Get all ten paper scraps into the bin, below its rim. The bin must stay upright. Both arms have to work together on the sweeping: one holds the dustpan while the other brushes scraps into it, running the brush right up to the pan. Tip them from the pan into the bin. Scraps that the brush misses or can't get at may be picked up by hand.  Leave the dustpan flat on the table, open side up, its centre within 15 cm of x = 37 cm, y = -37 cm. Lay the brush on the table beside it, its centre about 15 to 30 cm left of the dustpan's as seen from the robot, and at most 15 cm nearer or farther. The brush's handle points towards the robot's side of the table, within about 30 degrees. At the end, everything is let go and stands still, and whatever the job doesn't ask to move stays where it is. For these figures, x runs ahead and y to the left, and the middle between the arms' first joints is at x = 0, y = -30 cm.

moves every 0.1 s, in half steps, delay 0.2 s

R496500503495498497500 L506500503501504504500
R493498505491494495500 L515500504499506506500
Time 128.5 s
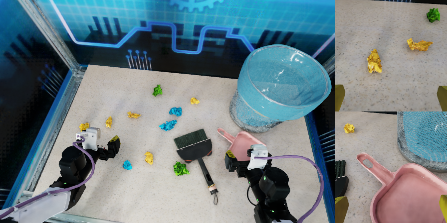C562 R571666296495547588600499507093 L438668313519544588598491483093

R482494513480488489495 L532498510498514514500
R471484522471482482495 L549496516497520521500
R461476524466476476493 L564490524498526527495
R457484510460476475500 L566488525498528531495
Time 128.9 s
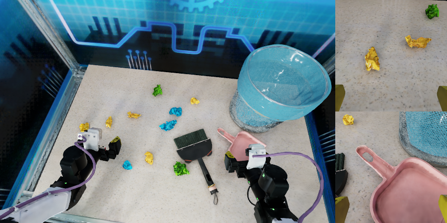C562 R570668297493553584599497510090 L440669313521546586598494479093

R459502497452476472494 L562494522497526535494
R460512491447476469500 L561498520495526537500
R465520493447476467494 L561500520493526537500
R470524488447476465495 L563500520493528539500
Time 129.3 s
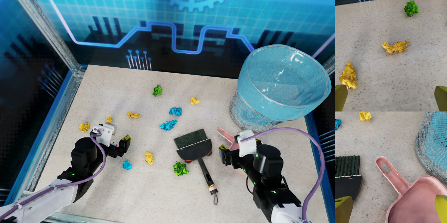C562 R562662302488565575596489524083 L451667316528550582593505465087

R476522487449474465493 L563502520493528539495
R482516488449472467495 L563504518494530541495
R482512488449470469494 L563506516494530541494
R482510484449470469500 L560504514496528541500
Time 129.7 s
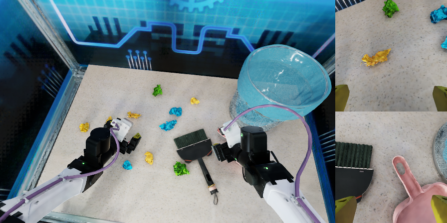C562 R555663305490581558590483540075 L463666320532556576585518450083

R479510479447468469494 L560502512495528539500
R478510475447468469500 L558504512495528539500
R485510476447470465494 L558504514495528539495
R493510477448470463495 L560504512495528539495
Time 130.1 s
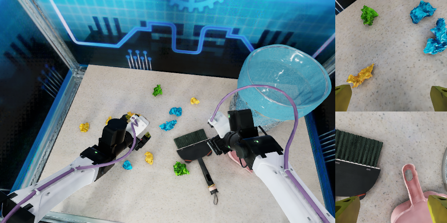C562 R551662308493592540580482557067 L474666322534563570572530438079

R504512469457478469500 L539504507496522531500
R520512471464482473496 L535506503496520529500
R533508475468484472500 L531506504496518529500
R533504491472484474500 L537504507498518527500
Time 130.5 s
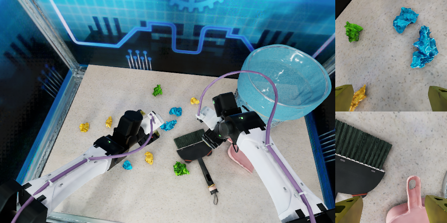C562 R547662312500597526571482568062 L483665324534568565559538429075

R531506494474486475500 L535502505499516522500
R532508485477488479500 L525502503499514520495
R532506484479492483500 L519504504498510518495
R534504483482494484500 L517502504498508516500
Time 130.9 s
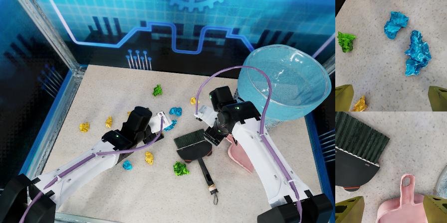C562 R549663313508598517563482575059 L489665325533573561548543423074

R535504489484494486500 L517502504500508514500
R535506491484496486500 L517502504500508512500
R533506489484496486500 L515502504500506512500
R526506486486498488500 L513500504499506510500
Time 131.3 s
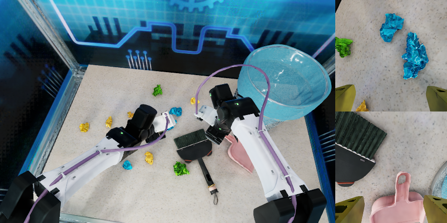C562 R550663314511598515560482578059 L491665326531575559543544421071

R524506483486498490500 L510498503501504508500
R522506481486498490500 L506500501501504506500
R522504481489500491500 L506500501501502506500
R520506483489500491500 L506500503
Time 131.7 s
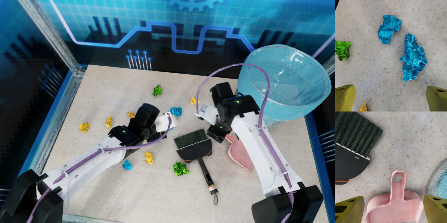C562 R552663315513598514558481579059 L492666326531576558539545420071

R520506483489500491500 L506500503
R516504484489500493500 L506500503
R510504486491500495500
R505500491
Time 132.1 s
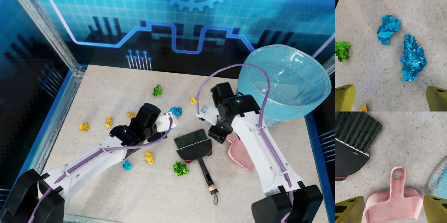C562 R554663314515598511557482580059 L493666326530576557538546420071

R501498496
hold
hold
hold
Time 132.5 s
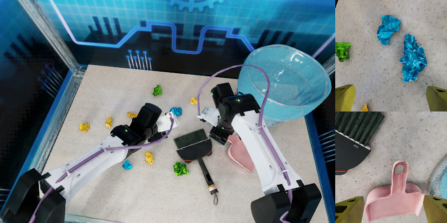C562 R555663313517598508557483581059 L493666326529576558537546420071

hold
R503506504
R505512505
R514524510
R522538515502502502500
R527550519
R523558521
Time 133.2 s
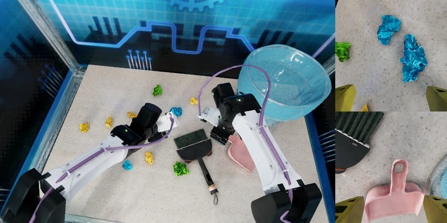C562 R556664313517598508557484581059 L493666326529576558537546420071

R511544523
R503542522506500501500
R498538518506500503500
R500542514
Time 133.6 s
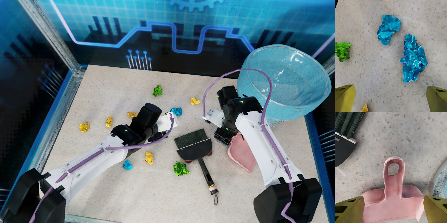C562 R561670314518598506558485580059 L493666326529576558537546420071

R500540512
R500538514
R498534512
R496530513
